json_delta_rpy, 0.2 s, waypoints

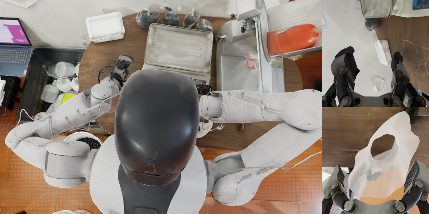R 276 -198 133, 15 1 -99, 5 -100 -1, 120. L 458 158 216, 85 -24 -47, -45 13 -89, 67. Camera -33 -24 1198, 30 2 -95, 9 -100 1

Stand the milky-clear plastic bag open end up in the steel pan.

{"right": {"position": {"x": 2.0, "y": -3.3, "z": 0.0}, "rotation": {"roll": -0.3, "pitch": -0.3, "yaw": -0.8}}, "left": {"position": {"x": 0.1, "y": -0.1, "z": 0.2}, "grip": 0.55}}
